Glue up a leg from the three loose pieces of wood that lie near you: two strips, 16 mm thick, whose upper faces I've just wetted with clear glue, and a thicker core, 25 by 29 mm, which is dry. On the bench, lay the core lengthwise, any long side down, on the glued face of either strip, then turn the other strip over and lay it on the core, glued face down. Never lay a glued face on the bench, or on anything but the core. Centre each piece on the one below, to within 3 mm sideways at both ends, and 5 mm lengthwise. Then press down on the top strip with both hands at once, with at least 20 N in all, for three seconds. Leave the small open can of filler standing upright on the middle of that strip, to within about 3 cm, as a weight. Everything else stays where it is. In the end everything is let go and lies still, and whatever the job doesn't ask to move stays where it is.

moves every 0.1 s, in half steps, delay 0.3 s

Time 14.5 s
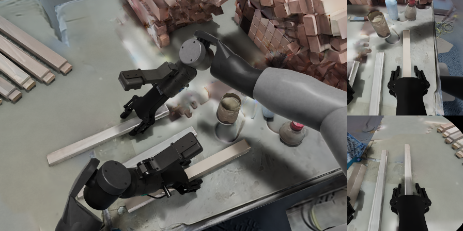C561 R467692346432564464454500589046e572631322 L512691314564569533546500411045e428652223

R500502500500500500477 L501500498500500500476
R500502500500500500477 L500500500500500500476
hold
hold
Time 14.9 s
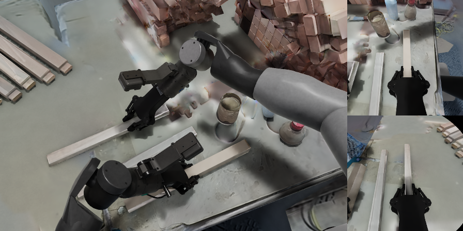C561 R467692346432565465454500589024e572631322 L512691314564569533545500411024e427652224

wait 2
L498488499
L496478500
L473466502
L453460505
L432470508
L429478506
L435488507
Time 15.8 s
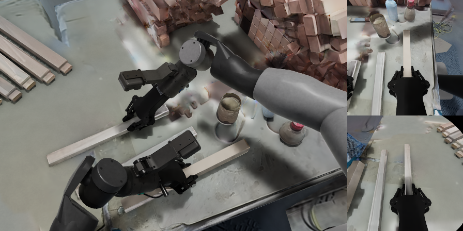C561 R467692346432565465454500589024e572631322 L509687313565569532545499411024e426650223

L446490507
L457490507
L461492506
L468492505
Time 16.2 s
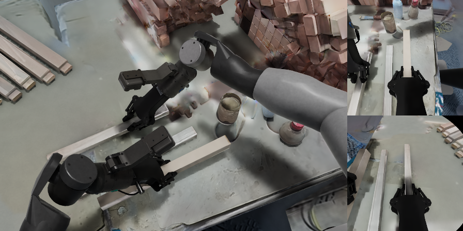C561 R467692346432565465454500589024e572631322 L497684314565569532545499411024e420646220

L473494504
L479494505
L481494503
L483494504
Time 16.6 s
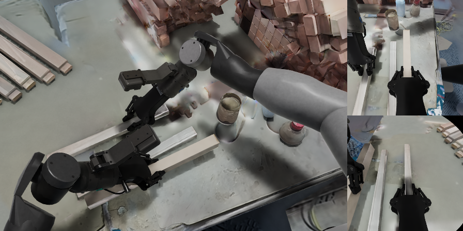C561 R467692346432565465454500589024e572631322 L490683314565569532545500411024e418643218

L481494503
L481494503
L486494503
L492494503
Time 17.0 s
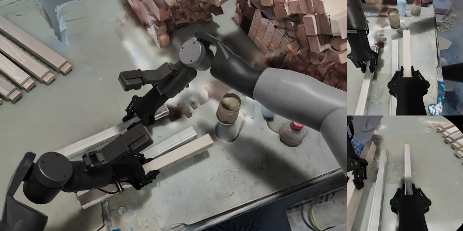C561 R467692346432564465454500589024e572631322 L487683314565569532545500411024e417642217

L497496503
L497496503
L497496503
L499496502
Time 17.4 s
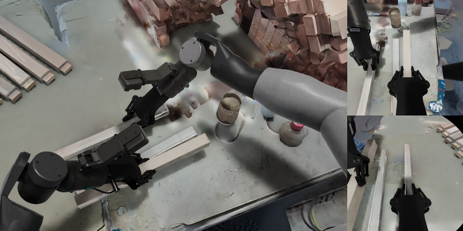C561 R467692346432564465454500589024e572631322 L485682314564569532545500411024e417642217

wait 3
L488504519500496500490
L480508533500492500490
L482506534500492500490
L488508525
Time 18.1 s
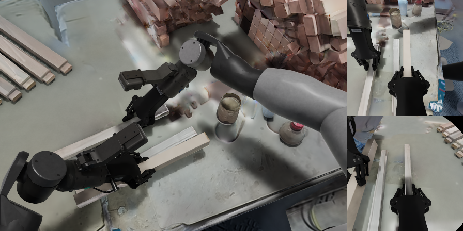C561 R467692346432564465454500589024e572631322 L485682315564569533546500411024e417641217

L489510522
L492512516
L495512513
L496512511
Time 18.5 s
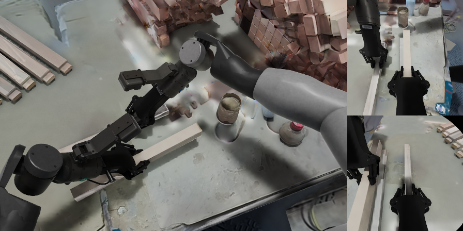C561 R467692346432564465454500589024e572631322 L481683321563569536549500413024e418642220

L499508508
L501510503
L502514501
L502516501
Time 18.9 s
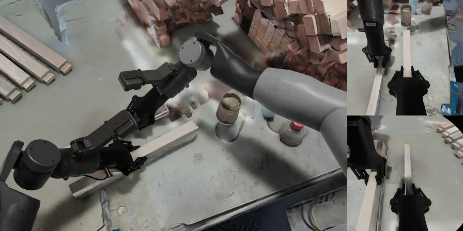C561 R467692346432564465454500589024e572631322 L479685324563569536550500413024e418642222

L503512499
L503506499
L503504499
L503504499
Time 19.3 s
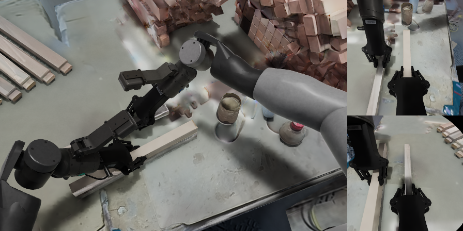C561 R467692346432564465454500589024e572631322 L479687324563569536549500413024e419642222

L503504499
L505504498
L503502499
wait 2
L503498497
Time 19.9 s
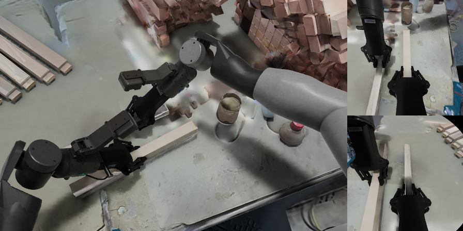C561 R467692346432564465454500589024e572631322 L479687324563569536549500413024e419642222

L503494497
L501498498
L498504499
L498504499
L498504499
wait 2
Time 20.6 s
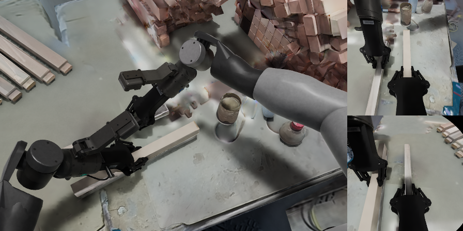C561 R467692346432564465454500589024e572631322 L480687324563569535549500413024e419642222

hold
hold
hold
L496500500
L496500500
L496500500
hold
hold
hold
L497500501
L497500503
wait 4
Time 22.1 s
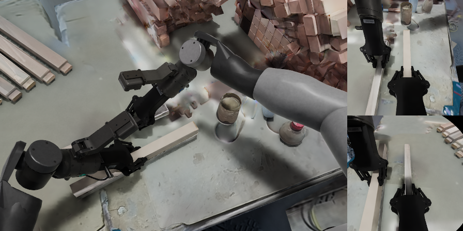C561 R467692346432564465454500589024e572631322 L479687324563569535549500413024e419642222

L500500500500498500490
hold
hold
hold
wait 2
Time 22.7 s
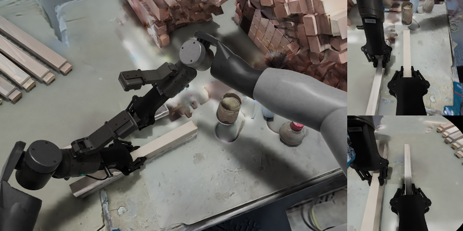C561 R467692346432564465454500589024e572631322 L479687324563569536550500413024e419642222

L503500499
L503500497
hold
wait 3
R500496500 L503500499500500500526
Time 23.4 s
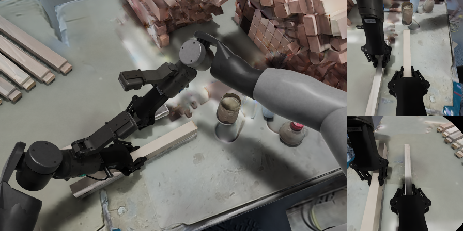C561 R467692346432564465454500589024e572631322 L479687324563569536550500413024e419643222

R500492500 L502500501500500500526
R500480500 L500500500500500500523
R500468500 L499498502502500501506
R499458502499502502490
R496454500497504503490
R496458500
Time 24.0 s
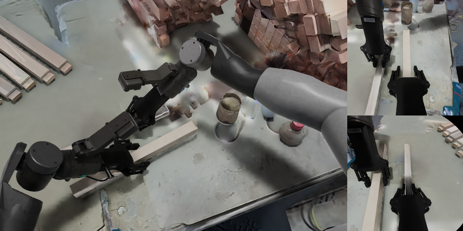C561 R467692346433565465454501589024e573631322 L479687324563569536550500413048e419643221

R495460496494506504490 L497498501
R496458494490510505490 L498494499
R498462495490510505490 L498492499
R498464493489510506490 L496484500
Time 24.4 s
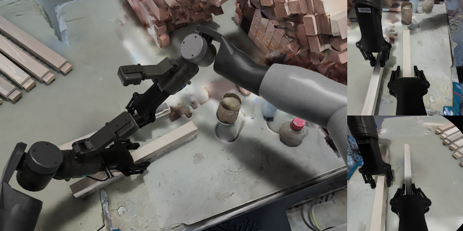C561 R467686345432564465456503590024e575629322 L479687324563569536550500413049e419643221

R498462488487514506490 L494476500
R500464489487514506490 L494474500
R499464487486512508490 L491474496500496496500
R500464489484514507490 L487472495499494491500
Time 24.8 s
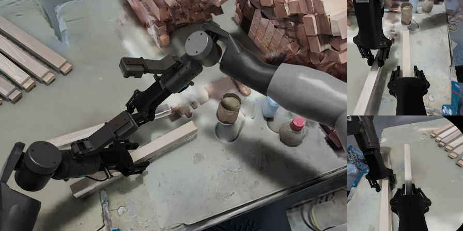C561 R467681344428560465464510593024e580630322 L479686323562569536550500413049e418642221

R500464489484514507490 L487476495499494491500
R500464489486516508490 L486478492497490486500
R501464487484518509490 L483478489495488481500
R501466486484514509490 L480484490496488483500
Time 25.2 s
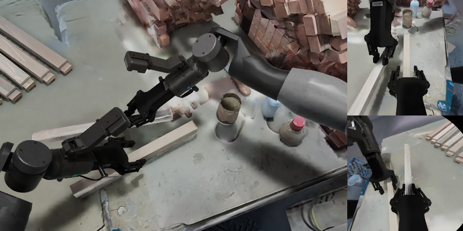C561 R468676341423554467473519594024e586632321 L477680323564567538552498415049e417641219

R501466486484514509490 L480484492497486480500
R501462486483518510490 L478482489497484475500
R503468488486516509490 L480488492495486479500
R503468486486516509490 L481486493495486479500
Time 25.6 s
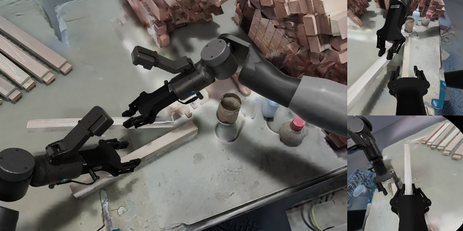C561 R468671339417547470483530594024e591635318 L474676321569560541558489419049e416642214

R503466486482518512490 L481482495495482474500
R503472488487512510490 L481490495495486481500
R504474489485514511490 L485490494495486479500
R503464488480520513490 L482482497495482470500
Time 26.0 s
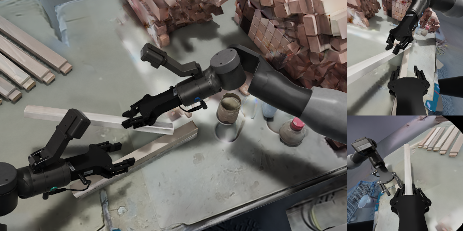C561 R469666336411539476493540591024e597639314 L471673319574549547563476426049e417644208

R507468483476524516490 L479482498494480467500
R505466483478522517490 L479482498494478467500
R507472483478522517490 L482482502494478467500
R506470485477522519490 L487484501494480465500
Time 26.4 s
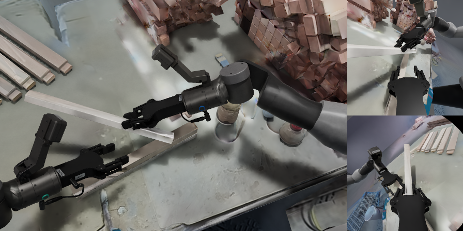C561 R469662334406530484501552586024e603644308 L468669318576536554565462434049e419647202

R508476484477520519490 L488482504494482465500
R508476484477520519490e518532449 L487482506494480465500
R508478486477520519490e515534446 L488482508494480465500e540536481
R508478486477520521490 L493482508494482465500e543538483
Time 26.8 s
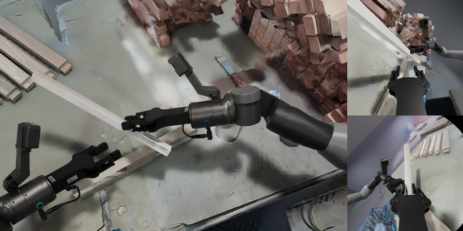C561 R470658331401517496508566575024e608649300 L465665319574521564562444445049e423651197

R507482488477520521490 L494480510494480465500
R508484486475520520490 L493480512494480465500
R508484486477518519490 L497482512494482467500
R507486488480514518490 L497484512495484470500
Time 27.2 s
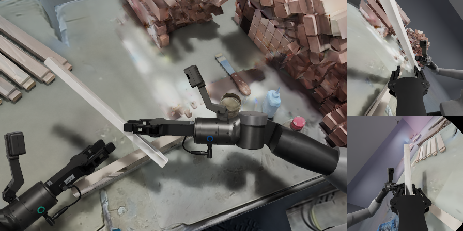C561 R472656329400504509509578562024e611655290 L462661321568506573554428456049e430657193

R505488493486510514490 L499486508498490478500
R504488495486510514490 L499488508497490481500
R504486495488510515490e493518463 L496488509497488481500
R505488493488510515490 L499488508497490480500
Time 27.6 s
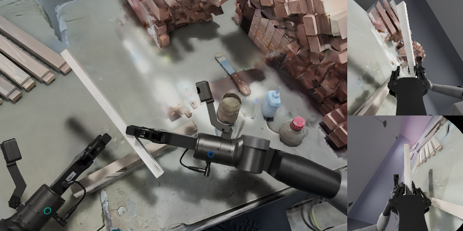C561 R473655326402495521506587548024e612659281 L462658323559496581541416465049e438663191

R504488500489508511490 L499490508498492484500
R504488500492506510490 L499490508499492487500
R504488500492506510490 L499490508499492487500
R503488497491506512490 L500492506499494487500
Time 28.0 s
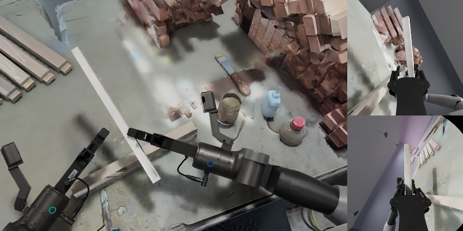C561 R474655325404490528502592539024e611662274 L461656325552491585532410470049e443666190

R503488499492506510490 L498492506500494489500
R503488499493504508490 L498494506500494489500
R503490499494504509490 L500494506498494488500
R502488501497504507490 L499494504498496493500
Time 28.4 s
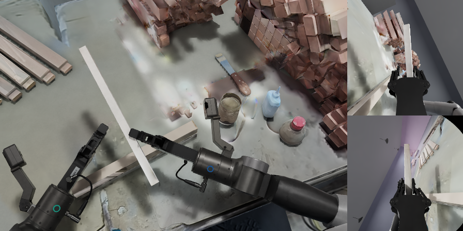C561 R475655324406487533499594533024e611663270 L461654327547488587526407473049e447668190

R500492500496502505490 L499492504500496494500
R502492501496504505490 L499494504498496493500
R502492501495504507490 L500494504499496491500
R501490498495504507490 L499494504499496491500
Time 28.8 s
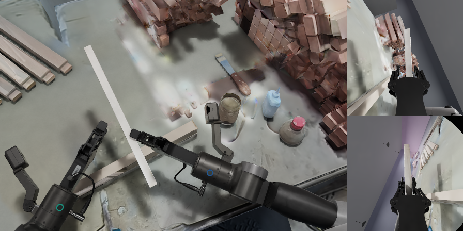C561 R475655324408485536496595529024e610664268 L461654328544486589521406475049e450669190

R503490499495504507490 L498494506499496491500
R503490499495502507490 L498494506498494493500
R502490501495502507490 L499494504500496494500
R502490501495504507490 L501494503500496494500
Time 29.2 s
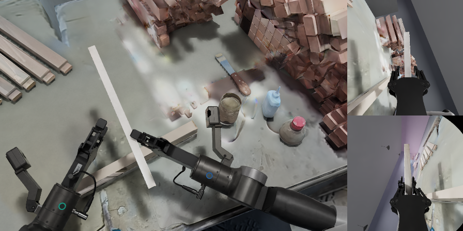C561 R476655324409484539494596526024e610665265 L461653329541485590516404476049e453670190

R502490501495504507490 L498496506499496491500
R500490500498502506490 L499496504498496493500
R502488501 L497496501
R501490503
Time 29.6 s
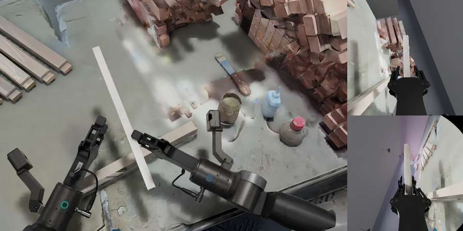C561 R476656323411483542492597522024e609666263 L461652330537483591513403477049e455670191

R501490503
R501490503
R501490503
R501494503
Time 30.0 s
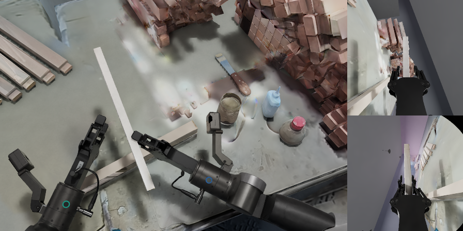C561 R476655323411482542491597521024e609666262 L461652330536483592511403478049e456671191

R501496503
hold
hold
hold
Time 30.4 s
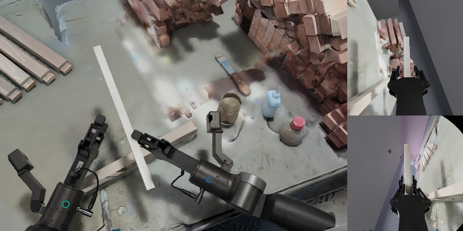C561 R476655323411481542490597522024e609666263 L461652330536483592511403478049e456671191

L508498507
L514496514502502501500
L523494518
L523496518
L521498517
L516500513
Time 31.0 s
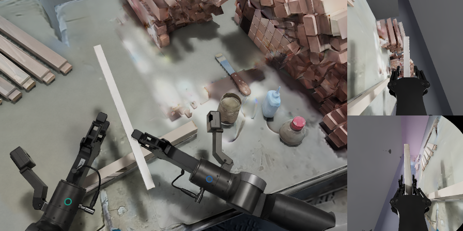C561 R476654323411481542490597522024e609666263 L462651331536483592511403477049e457671192

L513500510
L513500510
L513500510
L515502510
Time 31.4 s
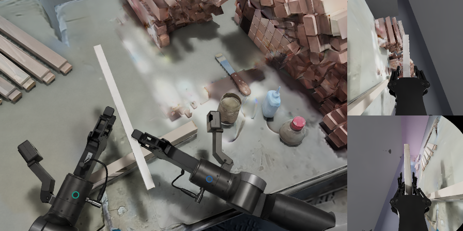C561 R476654323411481542490597522024e609666263 L466650334536482592511403477049e458672195

L512502507
L507502503500502500460
L504502501500502500460
L504502501500502500462
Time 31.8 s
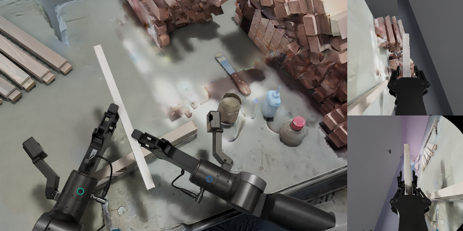C561 R476654323411481542490597522024e609666263 L468650336536482592511403477049e458672196

L504500501500502500476
L502500501500502500476
L502500501500500500476
hold
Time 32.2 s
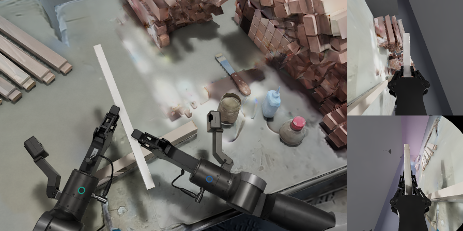C561 R476654323411481542490597522024e609666263 L468650336536482591511403477024e459672197

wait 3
R498500499500500500527
R498500499500500500527
R498500499500500500523
R500502500500500500507
hold
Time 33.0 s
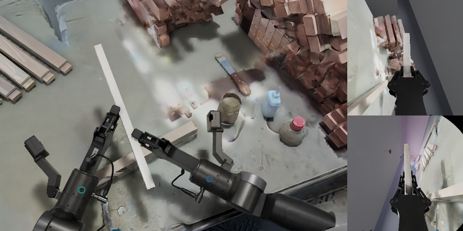C561 R476654323411481542490597522034e609666263 L468650336537482591511403477024e458672197

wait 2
R506500502 L493500497499502502490
R513500505501498498500 L487500495
R522504509507496492500 L481500495500504511490
R526504510513492490500 L481502493502508518490
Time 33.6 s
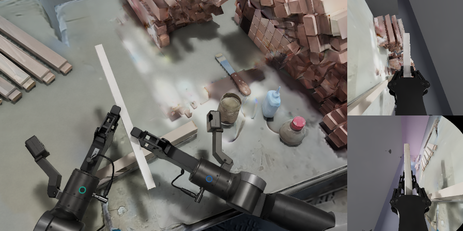C561 R476654323411481542490597522049e609666263 L469650336537482591511403477024e458672197

R524504510519488484500 L484500496503512525490
R520504510523488479500 L491502501504516529490
R518502509526486478500 L497502503502516533490
R517504507525486480500 L499504502502516533490
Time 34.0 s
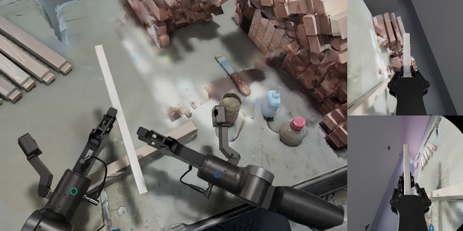C561 R480655324408484537494596527049e614662266 L466650335543485589518405476024e453671197

R516504508526486478500e522472530 L502504501504518534490
R514504508526484478500 L501506503504518534490
R515502510526486478500 L501508503504518534490
R518504509528486479500 L501508503502518533490
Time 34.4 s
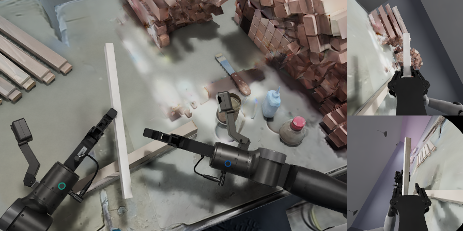C561 R483657325403493525505590543049e620656274 L466651335555494583535411470024e443667201

R516506508526484478460 L501510503502518533490
R516504508526484478460 L502508501504518534490
R517504511528486479462 L502512501504518534490
R516504508525486480481 L502512501505518532490
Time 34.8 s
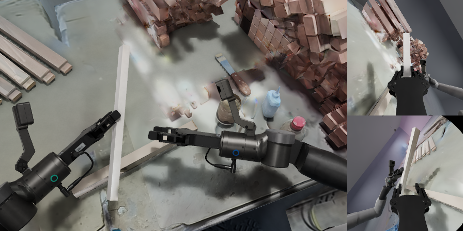C561 R486659326401505514512579560044e624650280 L467653335566507575551422463024e433661206

R516504508525484480495 L504516501505518532490
R517506507526484478500 L504516501504518534490
R518508509526486478500e501482520 L502516501504518534490
R517506507525484480500e500484517 L502516501505518532490
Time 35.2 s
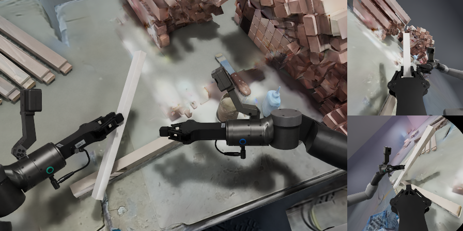C561 R489660327402518505516565575000e626644287 L469655334572520566562437453024e426654211

R514502508525484480500 L504520501505518532490
R517504511526486478500 L504522501505518532490
R517506507525486480500 L504522501506518533490
R516504504524484482500 L503524499505518530490
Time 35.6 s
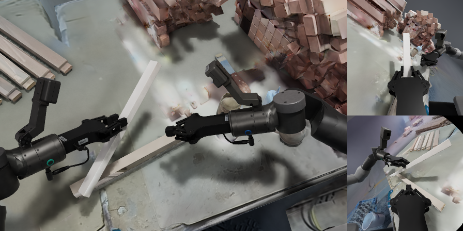C561 R493662328406533499515547587000e626639291 L470659334574536558567454442024e421647216

R510502502515490489500 L501514498503512519490
R507502505513492490500 L500514500502508516490
R510506502514490486500 L500518500503508519490
R509502504516490487500 L503518499503510519490
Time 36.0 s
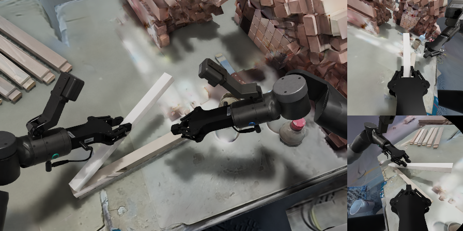C561 R496664330411546496512530595000e626635296 L472664334572549550567471432024e418641221

R507500503510494491500 L503510499503508514490
R506500500509496493500 L504508501504506512490
R506502500509494493500 L504510501504508512490
R506502500509494493500 L504512500502508512490
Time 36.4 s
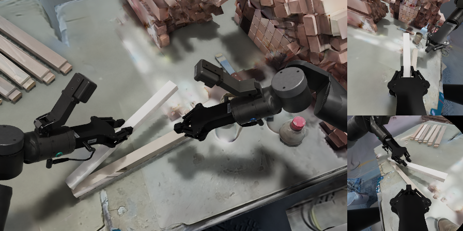C561 R498665330416554496508520598000e625633298 L472667334568556547566480428024e417639223

R506502502509494493500 L502512501503506510490
R506502500507494492500 L502510501503504510490
R504502500507496494500 L503510499501504509490
L502504501500504504490
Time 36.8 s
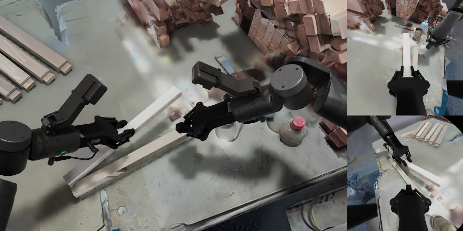C561 R499666331419558497506514599000e625632299 L473669334566560545564487424024e416637225

R504502500503498497500 L500504500500504504490
R504502500504496495500 L497506501502502507490
R504500500504496495500 L500508500502502507490
R504500501505498498500 L502506501502502505490
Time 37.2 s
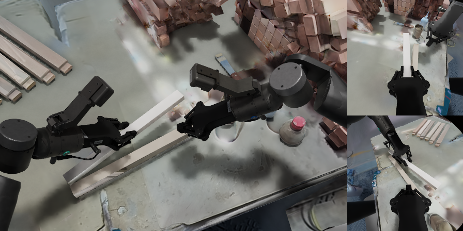C561 R500666331421561497504509599000e625631300 L474671334564563543562491422024e416636226

R504500501505498498500 L500506500502504505490
R503502499504498495500 L500504500502504505490
R503500499504496495500 L500504500502502505490
R501500498503496497500 L500506500502502507490
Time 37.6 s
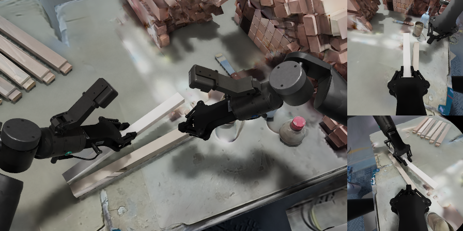C561 R501666331423563498502506600000e625630301 L474672333562565543561494421024e416636226

R503500499503498497500 L502506501500502504490
R504502500503498497500 L502506501500502504490
R503500499505496498500 L500506500502504505490
R502500501505496498500 L500506500502504505490
